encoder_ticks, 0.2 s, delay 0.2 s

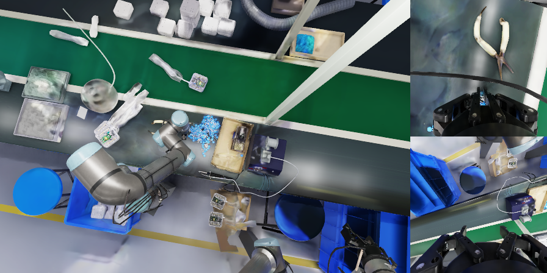R joints 45 -127 111 -95 -70 -42, 374 -442 428, 48 1 -87, -1 100 1, 88. L joints 74 -80 132 -142 -90 43, 430 400 19, -1 0 -100, 86 52 0, 12. Camera 271 163 1338, 14 9 -99, 50 -87 0
2556,604,3313,965,1255,1574,88,2888,1141,3555,433,1024,2537,12

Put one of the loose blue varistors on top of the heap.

2556,604,3313,965,1255,1574,88,2887,1091,3534,501,1024,2536,0
